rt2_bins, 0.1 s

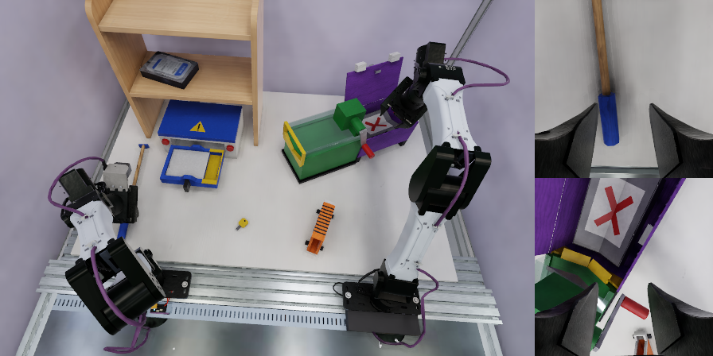R 473 -336 202, 48 -7 -88, -58 -77 -26, 51. L 184 411 62, 59 2 -81, 0 -100 -3, 49. Camera -180 0 888, 52 2 -85, 6 -100 2

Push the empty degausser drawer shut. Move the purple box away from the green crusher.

0 129 128 127 126 132 119 108 137 121 127 129 119 126 167
